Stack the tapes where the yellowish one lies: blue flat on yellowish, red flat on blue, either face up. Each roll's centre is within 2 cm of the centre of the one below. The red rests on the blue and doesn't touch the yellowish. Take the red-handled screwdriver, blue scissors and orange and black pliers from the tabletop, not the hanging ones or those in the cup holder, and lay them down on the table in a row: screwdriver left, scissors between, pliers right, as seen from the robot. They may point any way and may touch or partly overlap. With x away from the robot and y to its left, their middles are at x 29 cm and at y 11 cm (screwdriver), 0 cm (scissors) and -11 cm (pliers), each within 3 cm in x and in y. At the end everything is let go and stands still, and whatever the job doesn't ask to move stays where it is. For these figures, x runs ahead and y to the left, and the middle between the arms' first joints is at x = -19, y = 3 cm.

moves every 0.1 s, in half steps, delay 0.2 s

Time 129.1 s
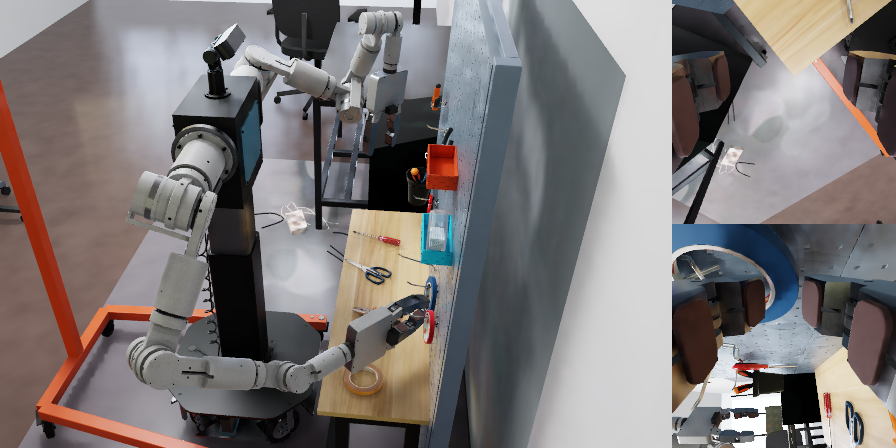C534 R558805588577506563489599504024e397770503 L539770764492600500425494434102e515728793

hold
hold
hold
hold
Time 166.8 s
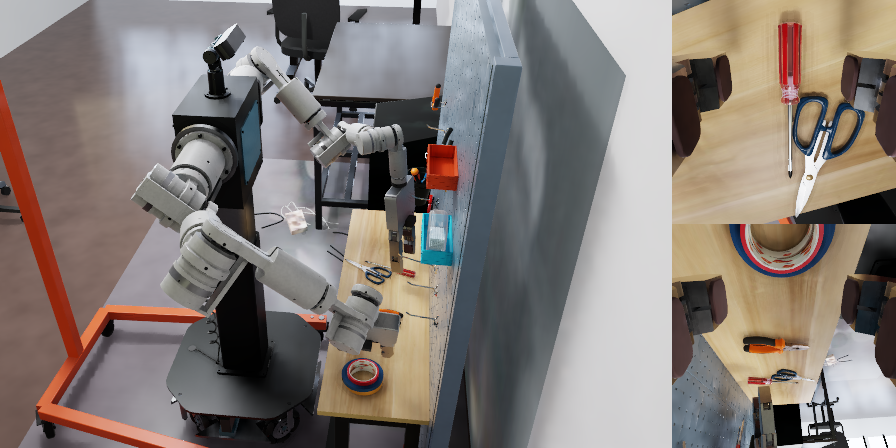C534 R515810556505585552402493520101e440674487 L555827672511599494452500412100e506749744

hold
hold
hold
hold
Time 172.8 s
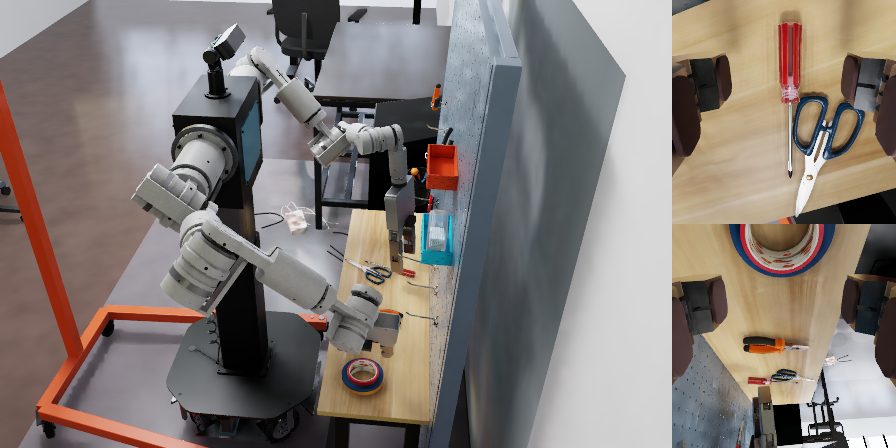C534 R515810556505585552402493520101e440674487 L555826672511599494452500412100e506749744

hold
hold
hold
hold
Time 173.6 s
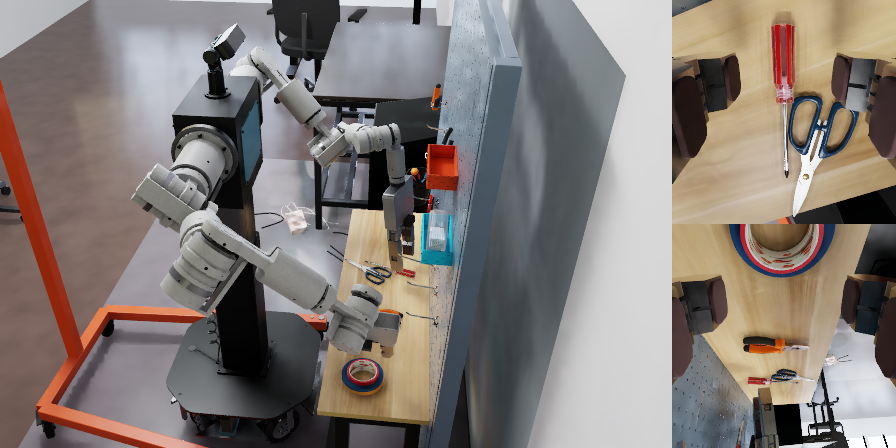C534 R515810556505585552402493520101e440674487 L552826669512599493450499414088e505751745

L471504492498508496500
L477502495498506496500
L477502495498506496490
L475504493498506496490
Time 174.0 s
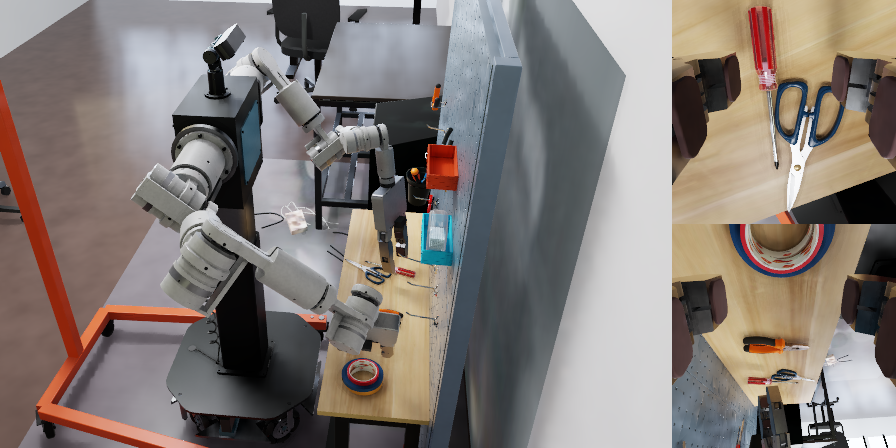C534 R515810556505585552402493520101e440674487 L546826668515598490445499417081e503755747

L473504491498508496500
L473504493498508496505e475530497
L473504493498508496500e473532493
L473508495
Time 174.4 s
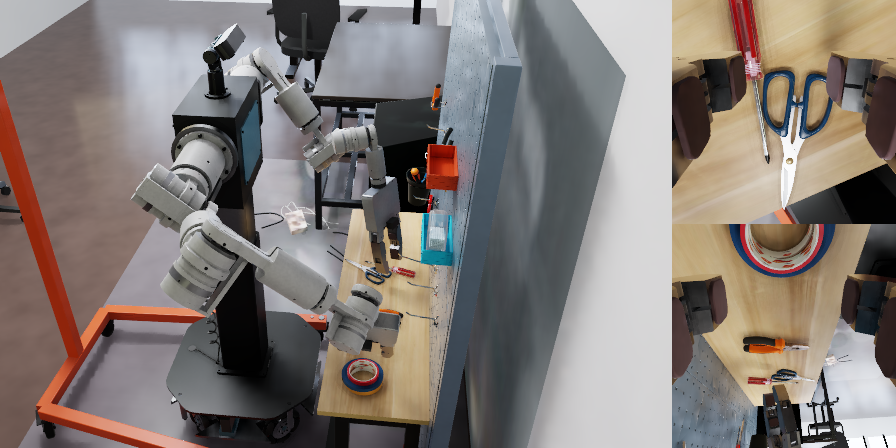C534 R515810556505585552402493520101e440674487 L542827668517598488441501419077e501759748

L479506495498504498494
L481508494498506498492
L483508496500506498500e477522495
L485508496e472524489
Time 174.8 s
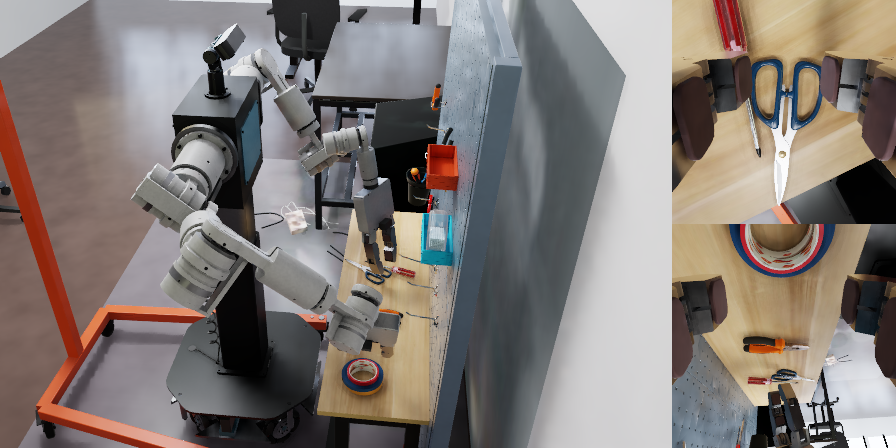C534 R515810556505585552402493520101e440674487 L537827665518597485438500422068e497764748

L483508494498504498500
L485506496498504498505
L487504496
L490504497500502498500e479518491
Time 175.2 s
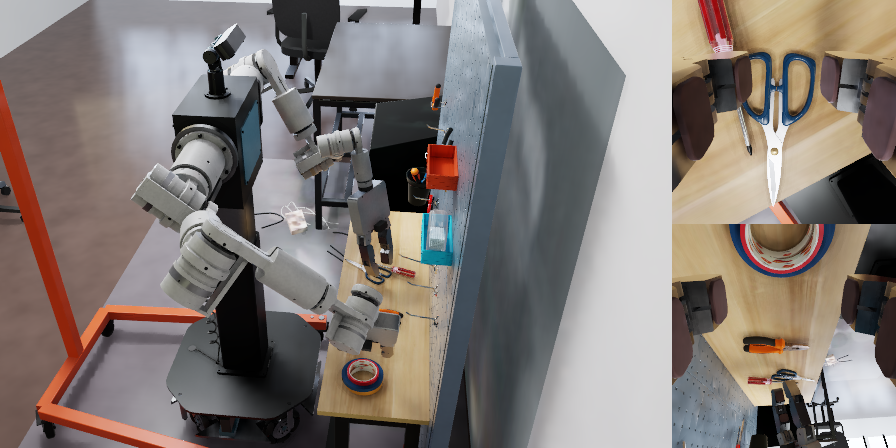C534 R515810556505585552402493520101e440674487 L534829664519597484435500424066e493768747

L492504497e475520491
L490504497498504500500
L494502499
L498504500
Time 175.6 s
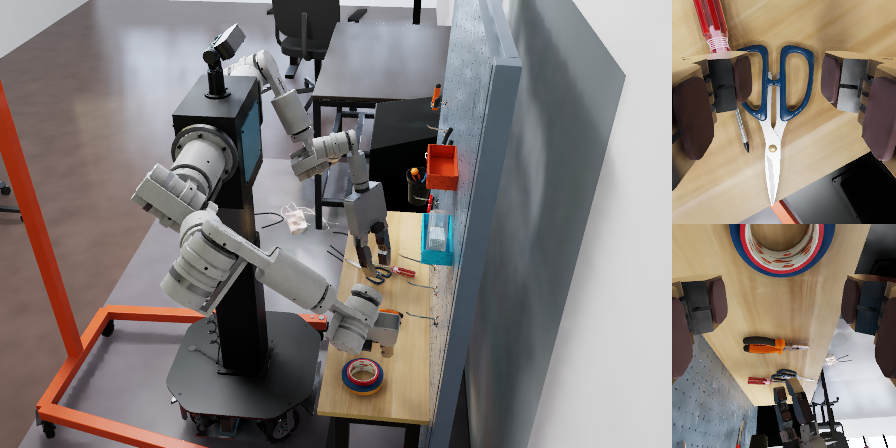C534 R515810556505585552402493520101e440674487 L532829664520597483434501425068e490770747

L498506498e483512490
L496506499e478514489
L496506499
L496506499
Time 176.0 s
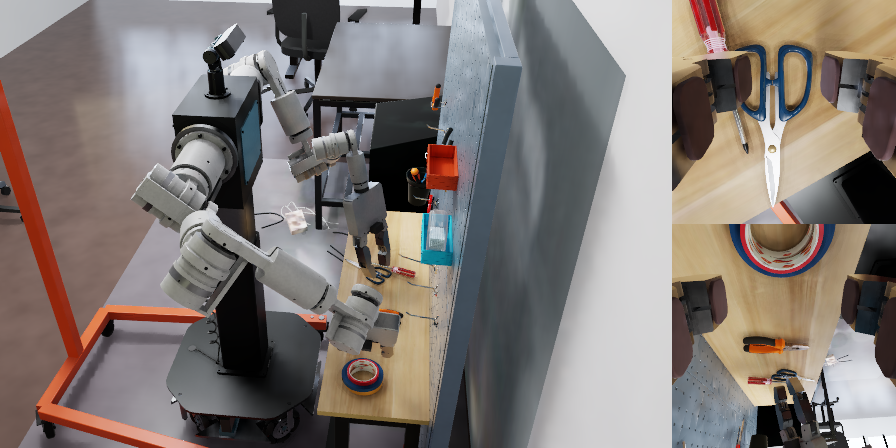C534 R515810556505585552402493520101e440674487 L532831664520597483434501425065e488771747

L498506500
L498504500500502498500
L498504500e485510496
L496504499e483510490
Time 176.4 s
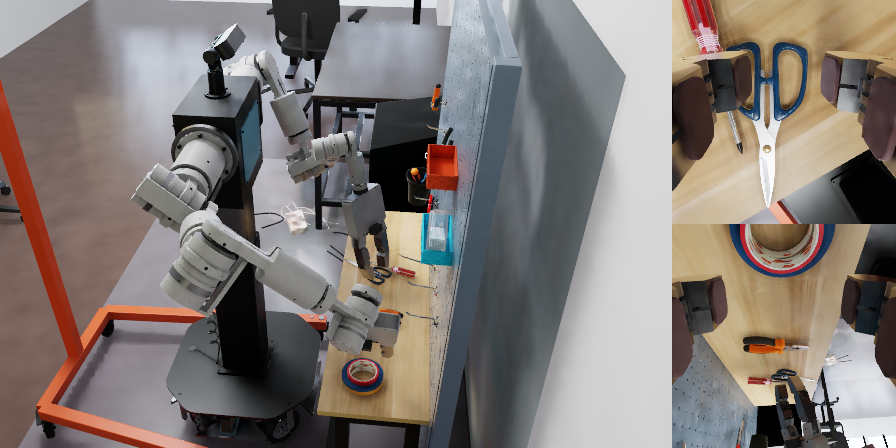C534 R515810556505585552402493520101e440674487 L531831664520596483434500425068e487773746

L496506500
L498506498
L498506498
L496504500
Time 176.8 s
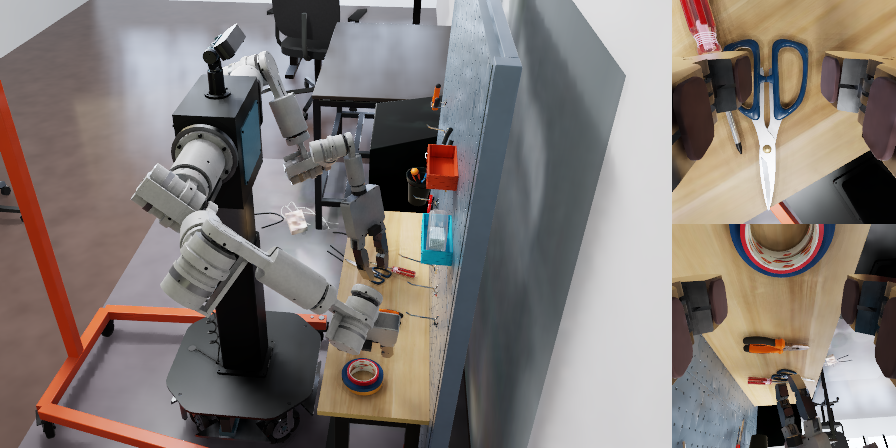C534 R515810556505585552402493520101e440674487 L531832664521596483433501426068e485774746

L498504500
L498504500500502500505
Le489506495
Le489506493
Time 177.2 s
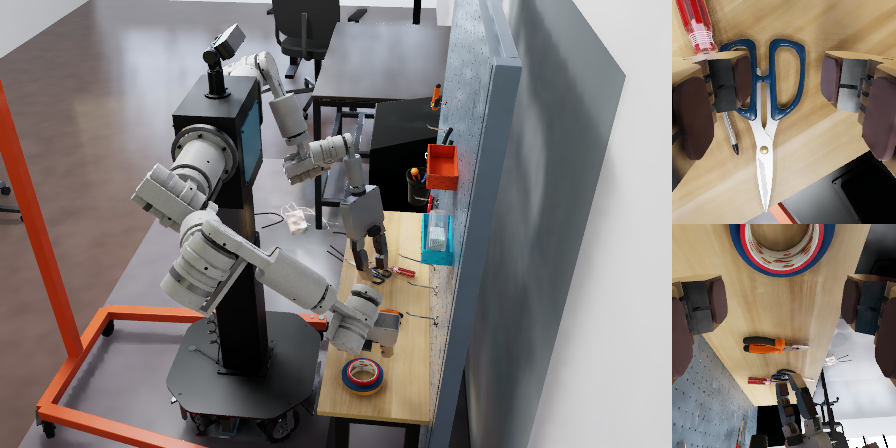C534 R515810556505585552402493520101e440674487 L530833664520596482433501426068e484774746

hold
L500500500500500500505
hold
hold
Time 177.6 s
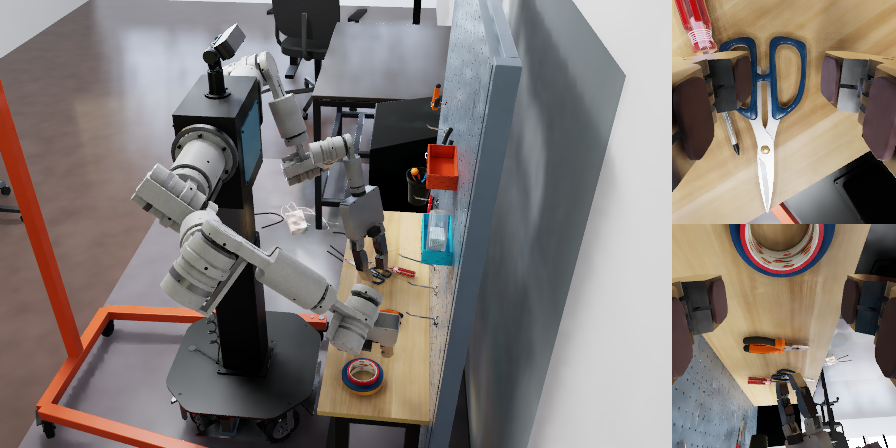C534 R515810556505585552402493520101e440674487 L530833664520596483433501426068e483775745

hold
hold
hold
hold
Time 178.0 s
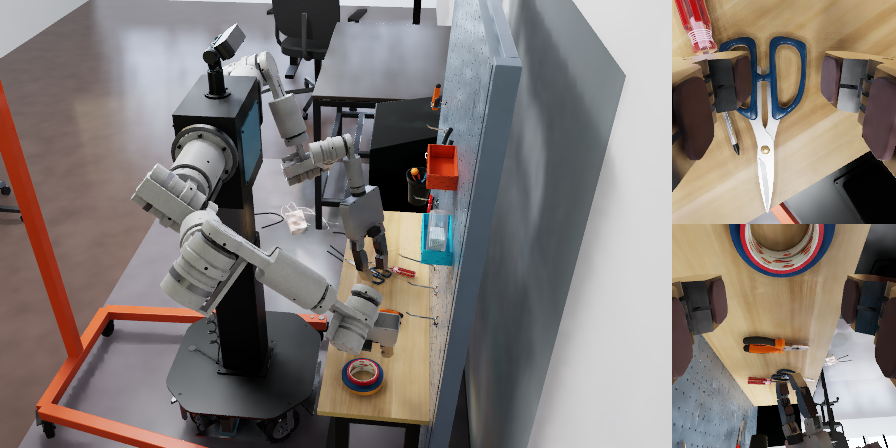C534 R515810556505585552402493520101e440674487 L530833664520596483433501426068e483775745

hold
L500500500500500500505
hold
hold
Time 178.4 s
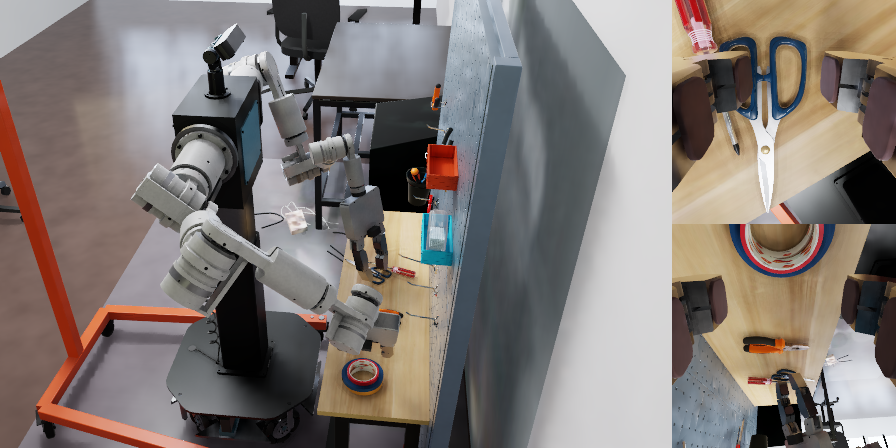C534 R515810556505585552402493520101e440674487 L530833664521596483433501426068e483775745

hold
L500500500500500500505
hold
hold
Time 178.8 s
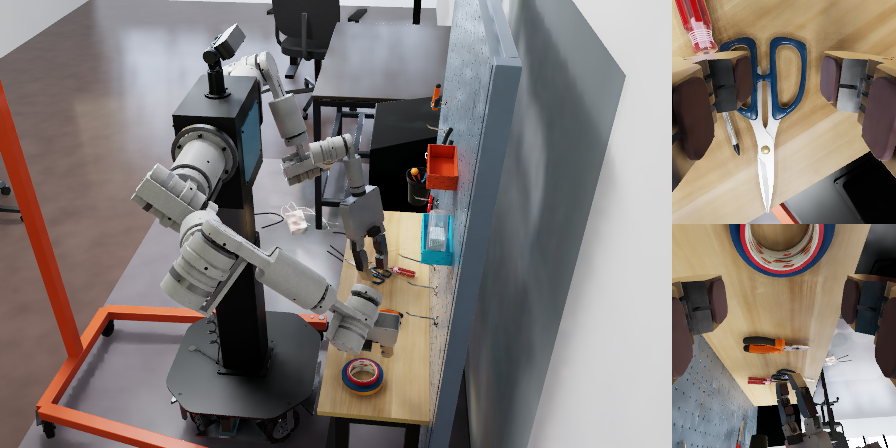C534 R515810556505585552402493520101e440674487 L530833664521596483433501426068e483775745

hold
L500500500500500500505
hold
hold
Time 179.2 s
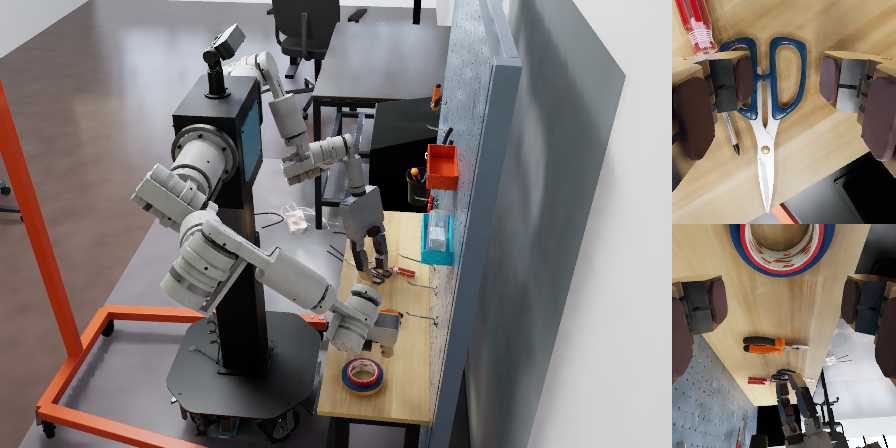C534 R515810556505585552402493520101e440674487 L530833664521596483433501426069e483775745

hold
L500500500500500500505
hold
hold
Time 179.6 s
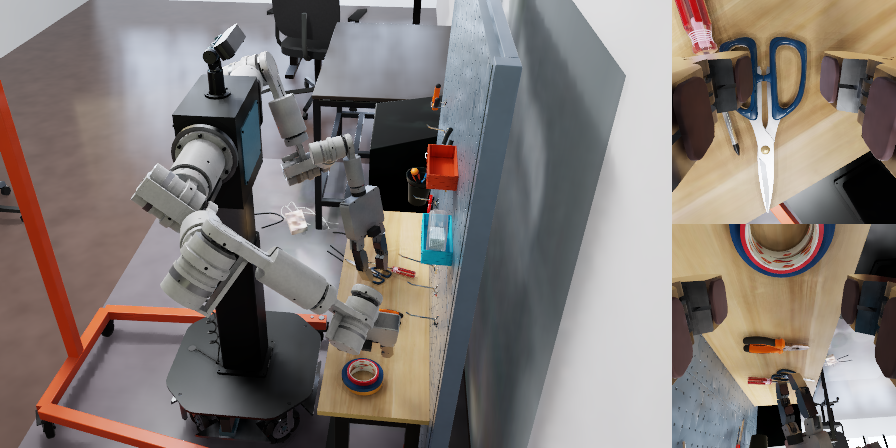C534 R515810556505585552402493520101e440674487 L530833664521596483433501426069e483775745

hold
hold
hold
hold
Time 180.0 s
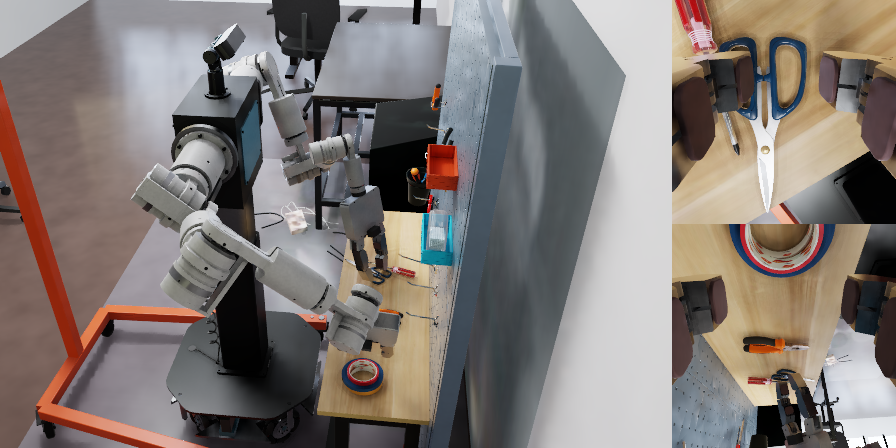C534 R515810556505585552402493520101e440674487 L530833664521596483433501426069e483775745

hold
hold
hold
hold
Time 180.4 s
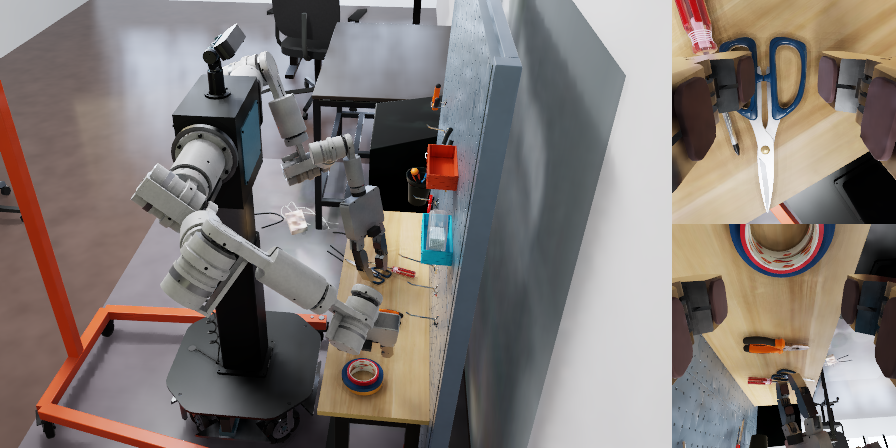C534 R515810556505585552402493520101e440674487 L530833664521596483433501426069e483775745

hold
hold
L500500500500500500505
hold
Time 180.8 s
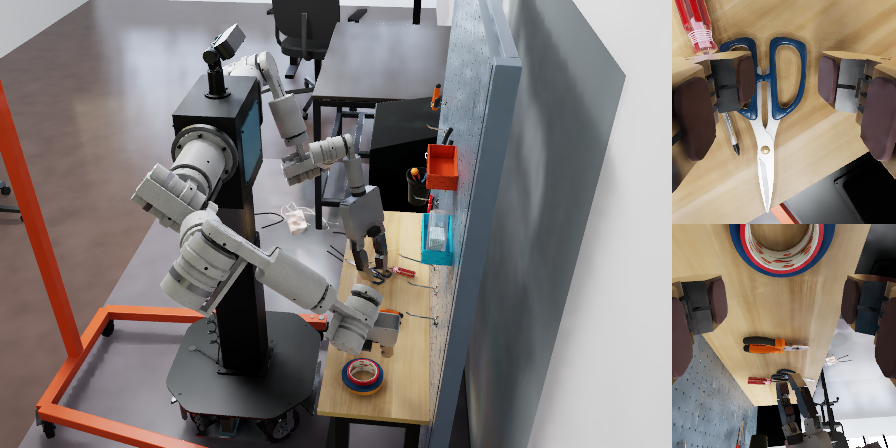C534 R515810556505585552402493520101e440674487 L530833664521596483433501426067e483775745

hold
hold
hold
hold
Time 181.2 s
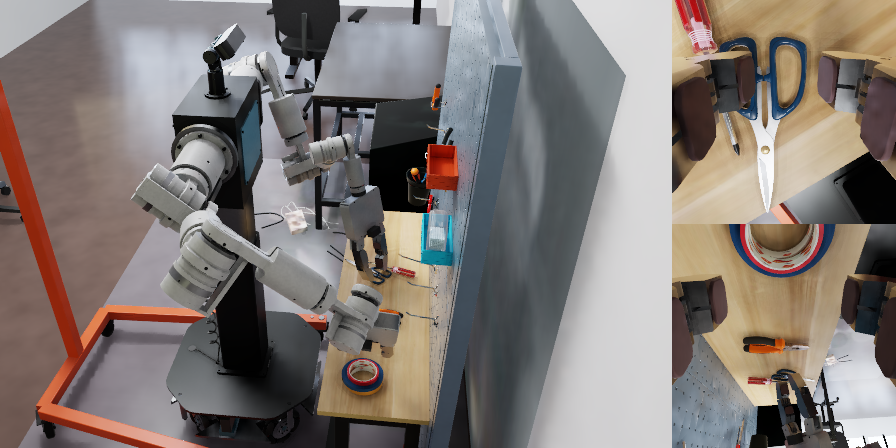C534 R515810556505585552402493520101e440674487 L530833664521596483433501426066e483775745

L502500500
L502502502
L502502504
L502504504
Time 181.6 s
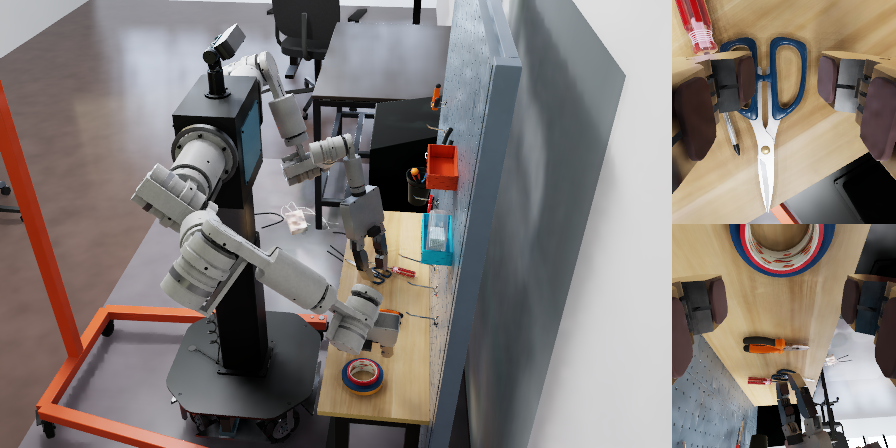C534 R515810556505585552402493520101e440674487 L531833664521596483433501426068e483775745

hold
L502502502
L502502502
L502504504e490506497
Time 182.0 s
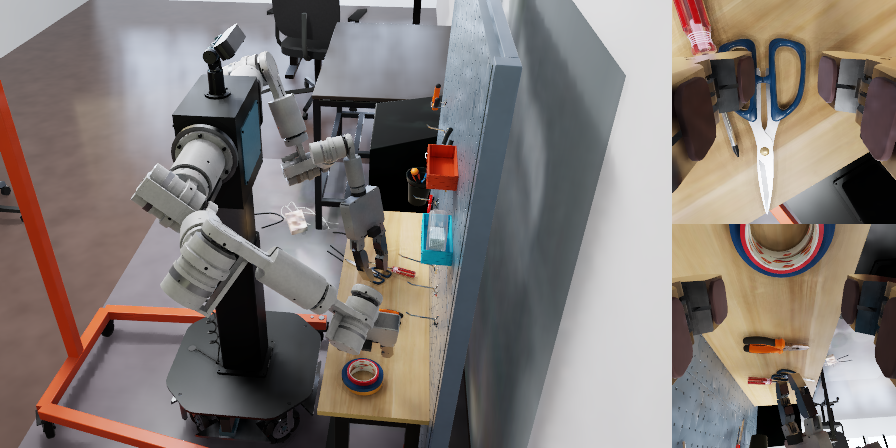C534 R515810556505585552402493520101e440674487 L531833664520596482432501426065e483775745

L502504502e489506495
hold
L500502500
L500504500
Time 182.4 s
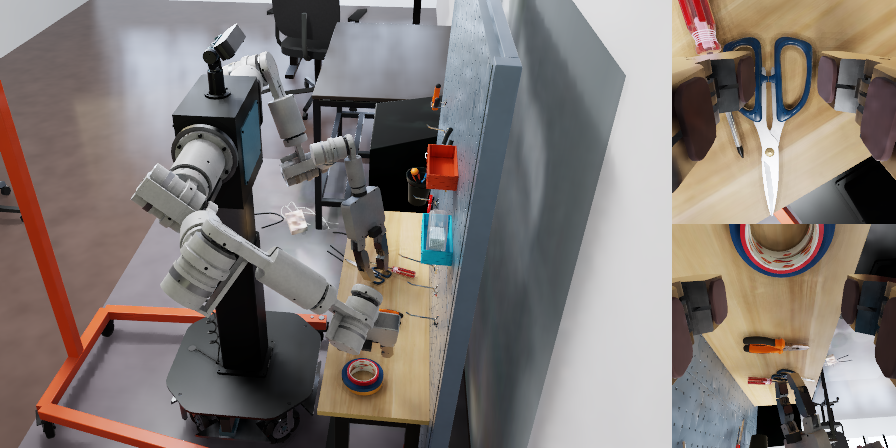C534 R515810556505585552402493520101e440674487 L531834665521596482433501426067e482776745

L500504500
L500504502
L500504500
L500506500
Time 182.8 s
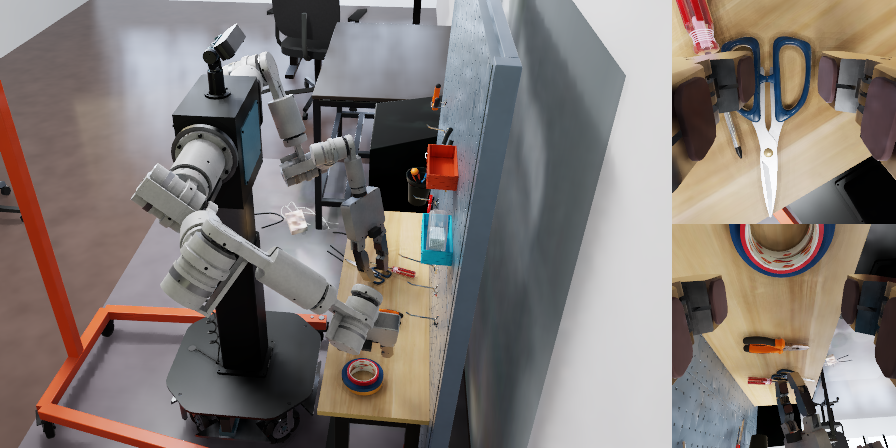C534 R515810556505585552402493520101e440674487 L531835665520596482433501426065e482776745

L500504500
L500504500
L500504500
L500504500
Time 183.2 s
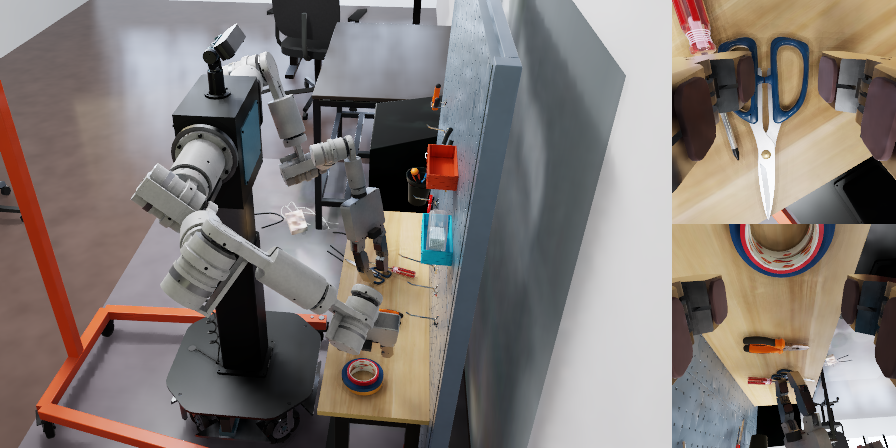C534 R515810556505585552402493520101e440674487 L531835664520596482433500426065e481776745

L500504500
L500504500
L500506500e489506495
L500506502500500500505e489506495
